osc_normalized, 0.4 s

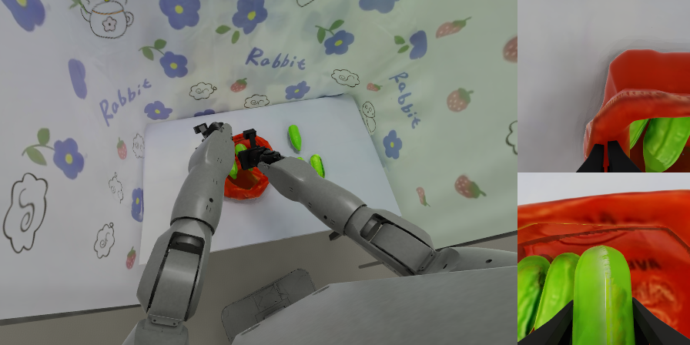R 643 -132 69, 68 19 -71, 2 -97 -25, 44. L 661 -4 112, 25 21 -94, 16 -97 -17, 2. Base. Head -26 65. Camera 180 27 954, 38 -18 -91, -43 -90 0

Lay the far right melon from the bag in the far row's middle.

[-0.206, -0.073, 0.245, -0.287, -0.041, -0.136, 0.17, 0.000, 0.000, 0.000, 0.000, 0.000, 0.000, 1.00, 0.000, 0.000, 0.000, 0.000, 0.000]
